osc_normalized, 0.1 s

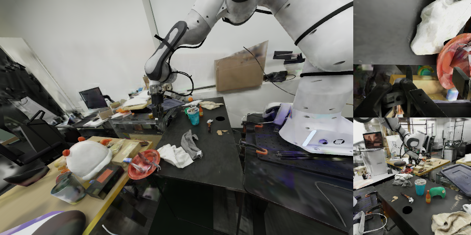R 650 171 180, -7 40 -92, -40 83 39, 56. Camera 227 539 463, 54 -70 -46, -84 -50 -22

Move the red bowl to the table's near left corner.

[0.029, 0.097, -0.047, 0.025, 0.008, -0.012, -0.27]
